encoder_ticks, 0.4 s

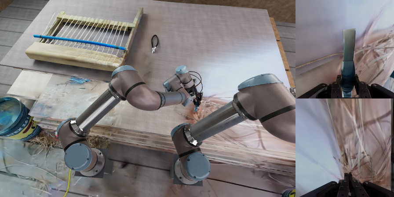R joints 21 -60 75 -86 -74 -138, 411 -769 273, 16 40 -90, -92 39 1, 3. L joints 38 -29 69 -145 -129 -212, 469 -390 53, -39 -53 -75, -29 -71 64, 31. Camera -82 -45 1107, 47 2 -88, 7 -100 1
2286,1366,2898,1070,1211,474,3,2475,1721,2835,402,580,-362,31

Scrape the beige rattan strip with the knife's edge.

2276,1415,2789,1157,1235,471,0,2475,1721,2835,402,581,-362,0
